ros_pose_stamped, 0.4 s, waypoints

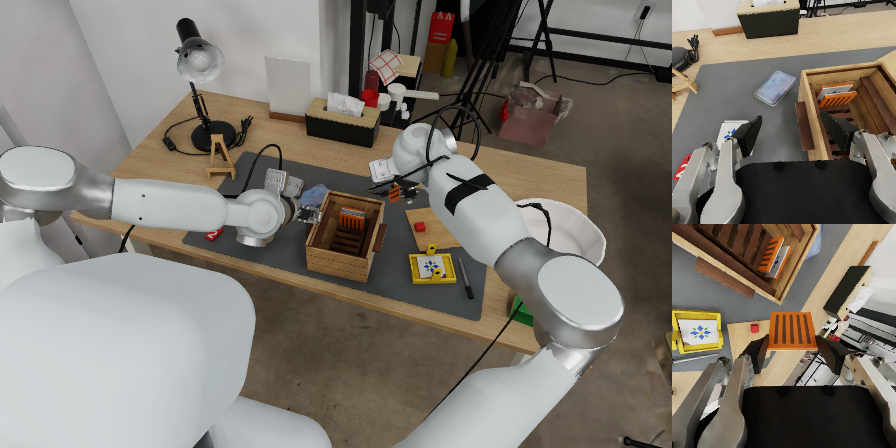R 721 -116 213, 60 13 -79, 65 50 57, 66. L 654 108 122, 70 -2 -72, -4 -100 0, 78. Camera -74 -188 968, 63 18 -75, 28 -96 0
right_pose: {position: {x: 0.7213, y: -0.1159, z: 0.2127}, orientation: {x: 0.455, y: 0.830, z: 0.210, w: 0.245}}
right_gripper: {position: 0.0658}
left_pose: {position: {x: 0.6539, y: 0.1079, z: 0.1218}, orientation: {x: 0.926, y: -0.019, z: 0.376, w: 0.006}}
left_gripper: {position: 0.0780}

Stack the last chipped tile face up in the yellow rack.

right_pose: {position: {x: 0.7354, y: -0.2033, z: 0.2136}, orientation: {x: 0.668, y: 0.661, z: 0.278, w: 0.197}}
right_gripper: {position: 0.0245}
left_pose: {position: {x: 0.6931, y: 0.0038, z: 0.1266}, orientation: {x: 0.952, y: 0.000, z: 0.305, w: 0.000}}
left_gripper: {position: 0.0785}
